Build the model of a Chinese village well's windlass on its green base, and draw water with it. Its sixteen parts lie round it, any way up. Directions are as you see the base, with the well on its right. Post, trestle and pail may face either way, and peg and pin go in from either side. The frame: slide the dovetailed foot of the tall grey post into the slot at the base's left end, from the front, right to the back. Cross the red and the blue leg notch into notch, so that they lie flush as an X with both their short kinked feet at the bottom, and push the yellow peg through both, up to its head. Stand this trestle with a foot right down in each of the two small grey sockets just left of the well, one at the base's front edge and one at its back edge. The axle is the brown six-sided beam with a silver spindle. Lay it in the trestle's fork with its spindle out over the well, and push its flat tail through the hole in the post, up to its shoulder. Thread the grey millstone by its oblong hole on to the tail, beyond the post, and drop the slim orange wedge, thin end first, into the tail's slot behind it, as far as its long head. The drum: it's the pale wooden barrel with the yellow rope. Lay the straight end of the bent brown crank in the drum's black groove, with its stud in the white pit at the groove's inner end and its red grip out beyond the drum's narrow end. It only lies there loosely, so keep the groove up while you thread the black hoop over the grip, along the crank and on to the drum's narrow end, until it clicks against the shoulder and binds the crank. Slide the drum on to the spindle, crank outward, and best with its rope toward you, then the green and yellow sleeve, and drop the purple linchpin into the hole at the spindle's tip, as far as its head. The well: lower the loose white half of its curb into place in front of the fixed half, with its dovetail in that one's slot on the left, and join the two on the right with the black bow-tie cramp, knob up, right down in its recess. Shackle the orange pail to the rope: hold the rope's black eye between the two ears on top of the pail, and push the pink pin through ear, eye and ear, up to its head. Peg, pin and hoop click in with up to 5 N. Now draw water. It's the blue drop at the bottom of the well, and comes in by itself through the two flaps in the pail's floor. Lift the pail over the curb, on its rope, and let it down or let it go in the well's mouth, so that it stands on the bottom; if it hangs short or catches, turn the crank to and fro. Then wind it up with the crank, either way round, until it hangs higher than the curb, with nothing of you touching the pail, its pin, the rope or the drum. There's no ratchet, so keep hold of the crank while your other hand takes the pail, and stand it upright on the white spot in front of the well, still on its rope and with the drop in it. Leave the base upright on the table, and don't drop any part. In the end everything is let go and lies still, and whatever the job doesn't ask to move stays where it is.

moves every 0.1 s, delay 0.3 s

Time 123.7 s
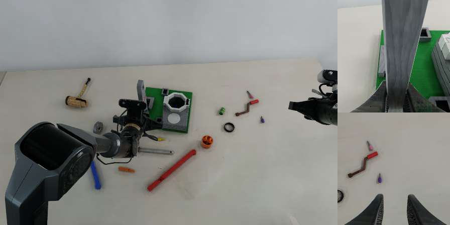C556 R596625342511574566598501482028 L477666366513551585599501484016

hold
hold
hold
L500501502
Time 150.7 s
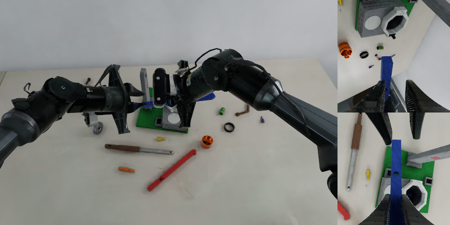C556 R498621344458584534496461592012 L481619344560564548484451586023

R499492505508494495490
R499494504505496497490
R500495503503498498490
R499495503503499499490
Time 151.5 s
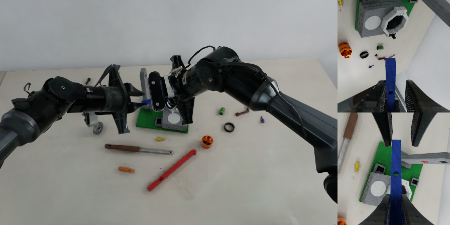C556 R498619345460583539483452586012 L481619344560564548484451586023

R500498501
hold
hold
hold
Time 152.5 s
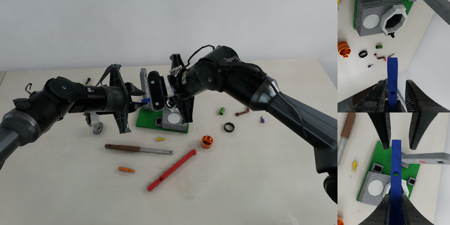C556 R497618346461583540483451585012 L482619344560564548484450585023

L506511504
L506511505
L504508505
L502505504
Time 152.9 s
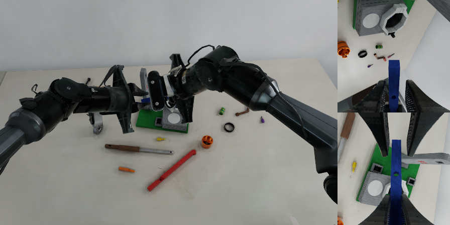C556 R497618346460583540483450585012 L484620345560564548484450585023

L501503503
L501502502
L501502502
L501502502
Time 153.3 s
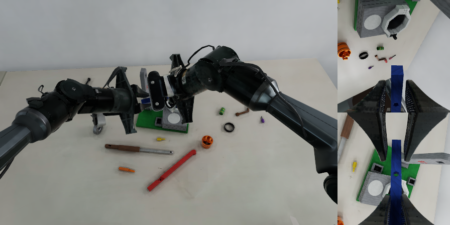C556 R497618346460583540483451585012 L485622346560564548484451586023

L501502502
L500501501
hold
hold
hold
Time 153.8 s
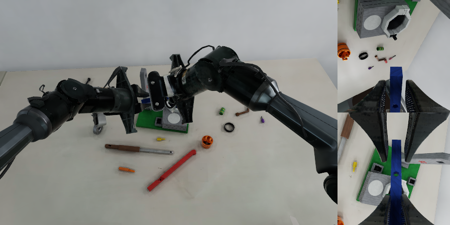C556 R497618346461583540483451585012 L485623346560564547484451586023

L500500500500500499477
L500500500500500499477
L500501500500500500489
L499501500500500500490
L499501500500500500490
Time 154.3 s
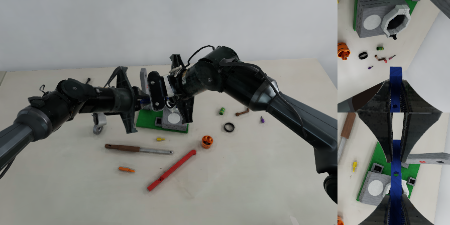C556 R497618346461583540483450585012 L485623346560564548484451586011

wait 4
R499500500500500500514
R499500500500500500513
R500500500500500500509
hold
hold
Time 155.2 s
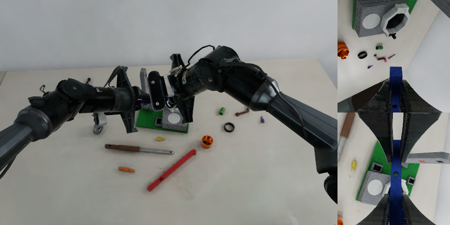C556 R498618346461583540483450585018 L485623346561564548484451586011

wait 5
R504491495 L503506494498502501490
R508482489 L507511489496504503490
R516472486499502500500 L509518484494506505490
R522467484499503500500 L510522480493508507490
R518472489499503501500 L507519483494508506490
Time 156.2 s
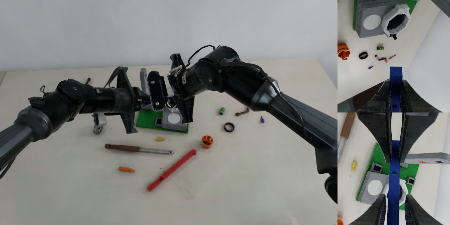C556 R498616345460582541483450585023 L485623346561564547485451586011

R525477494498509503500 L506520481493508507490
R534481498497515504500 L507522478493508508490
R534485498496516504500 L507521479493508507490
R537489498496517505500 L505526475491509509490
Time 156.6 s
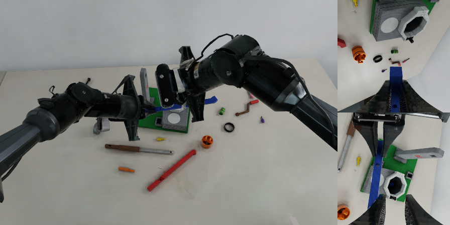C556 R503607341460582541484450585023 L488629341560570539492457590011

R539492499495519505500 L504530471490510511490
R533496499496516504500 L503525474492509510490
R533496499496517505500 L500527472491509511490
R536497499496519506500 L498529470490509513490
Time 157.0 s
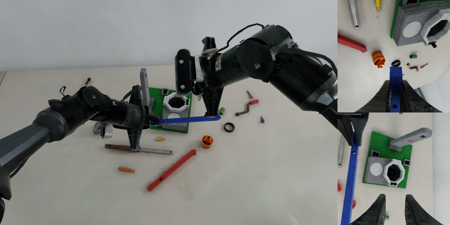C556 R513601341462581545501451587023 L490636335557577528502465594011

R530498500497516505500 L497524475492508511490
R531499500497517505500 L495526474492508512490
R533500500497518506500 L493529472491509514490
R528501500498515505500 L493524477493507512490
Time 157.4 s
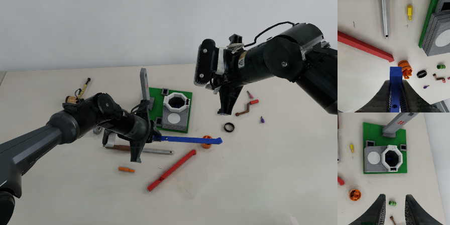C556 R524599342466580549520455587023 L491644327550586515514476596011

R528501501499516505500 L491528477493507512490
R530502502499517506500 L489532477493507513490
R527503503499516506500 L490529480494507512490
R531505504499518507500 L491532483495506511490
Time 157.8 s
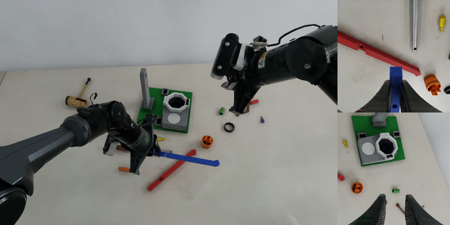C556 R533598342470580552537459583023 L490652319540592503524486596011

R534507505499520508500 L491535485496506509490
R539510506499523509500 L493534490498504506490
R539512506499524509500 L496529496500503504490
R539515507500524510500 L498517500501502502490
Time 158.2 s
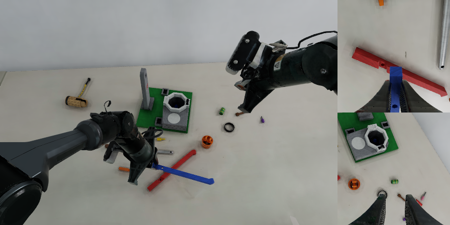C556 R544600343476579557557464574023 L487663312528596493531498595011

R540517507500524510500 L500508500
R541519507501524510500 L501503500
R541519506501524510500
R540519503501524510500
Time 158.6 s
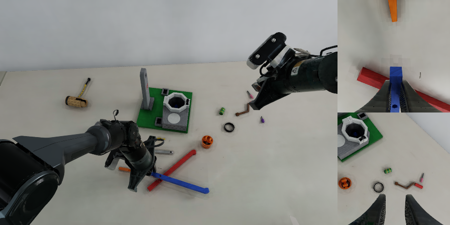C556 R558605345484578561578471556023 L486671311525597492531500595011

R540519502501524510500
R540519499502523510500
R540519498503523510500
R538518495503523510500
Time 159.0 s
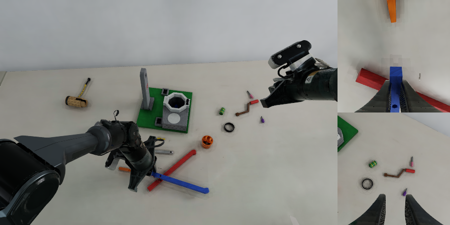C556 R570611347492577564591479537023 L486671311524597492532500595011

R534516495503522510500
R525512495503517508500
R521510495502514507500
R518508495502512506500
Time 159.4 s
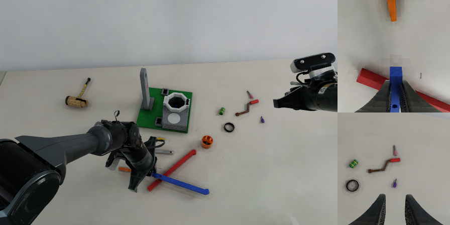C556 R584619346503575566599489509023 L486671311524597492533500595011

R517507496502511505500
R514507496502509504500
R510505497502507503500
R508504498501506503500
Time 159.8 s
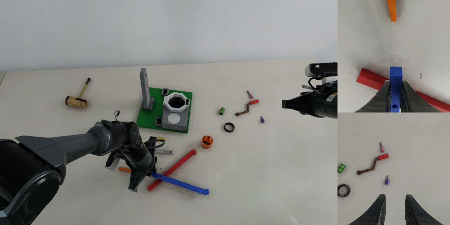C556 R591622344507574567600494495023 L486671311524597492533500595011

R508503498501505503500
R509504497501505503500
R508505497501506503500
R508504497501506503500
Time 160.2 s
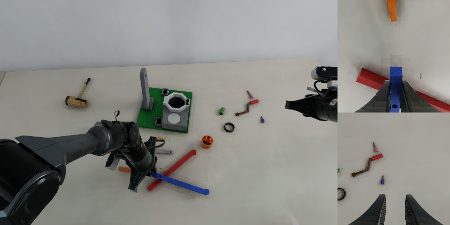C556 R593623343509574567599497490023 L486671311524597492533500595011

R506503498501504502500
R504501499501503501500
R502500499
hold
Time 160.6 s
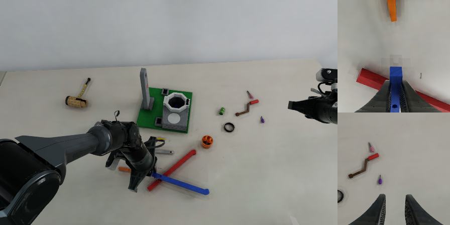C556 R596624343511574567599499485023 L486671311524597492533500595011

hold
hold
hold
hold
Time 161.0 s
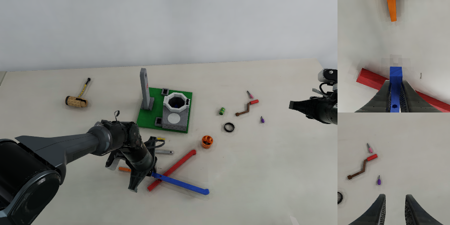C556 R596624342511573567599500483023 L486671311524597492533500595011

hold
L499500499
L499501499501501500490
L499501499
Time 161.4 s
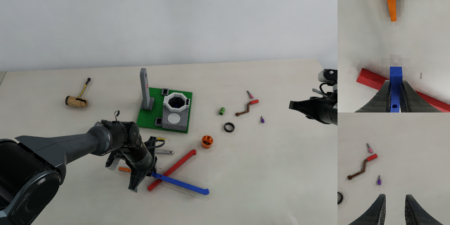C556 R596625342511573567598501482023 L486671311524597492533500595011

hold
hold
hold
L500501499
L500502500
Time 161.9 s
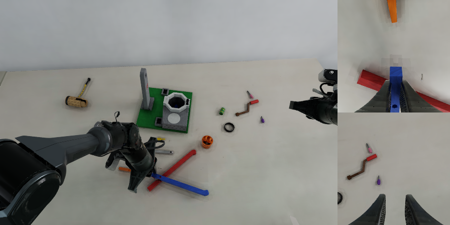C556 R596625342512573567598501482023 L486671311524597492533500594011

L500503500
L500503500
L500505500
L500505500
L500507500
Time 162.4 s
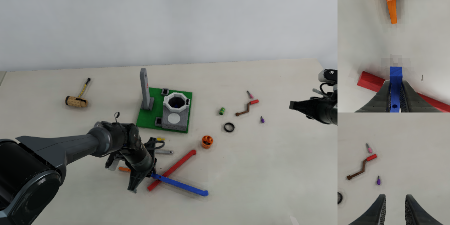C556 R596625342512573567598501482023 L486672311524597492534499594011

L500508500
L500510499
L500510500
L500508500
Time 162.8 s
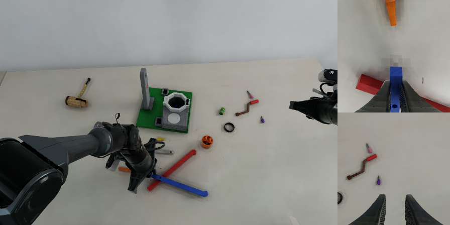C556 R596625342512573567598501482023 L486674311524597492534499594011

L500505499
L500503499
L500502499
L500502500
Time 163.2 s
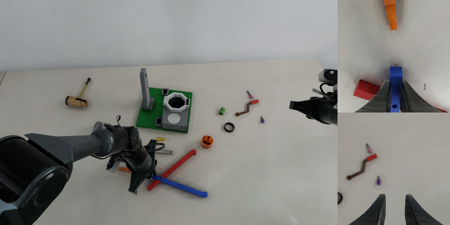C556 R596625342512573567598501482023 L486676311524597492534499594011

L500502499
L500502500
hold
hold
L500500500
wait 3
L500500500500500500514
L500500500500500500509
L500500500500500500506
L501497501
L501497501
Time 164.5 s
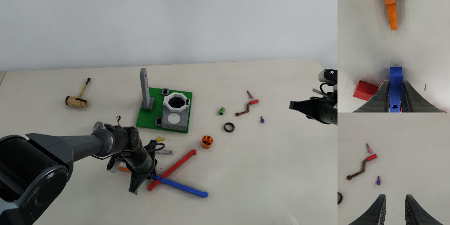C556 R596625342512573567598501482023 L486676310524597492534499594017

L501497501
L498486503
L496475504
L498460514500496497500
L500451524499493495500
L503460536498488492500
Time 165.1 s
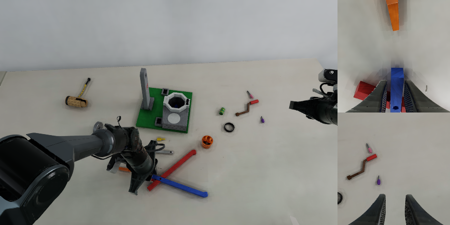C556 R596625342512573567598501482023 L486675310524597492534499594021

L504472540497486491500
L504484536497487491500
L505494536496486491500
L505500538496486490500
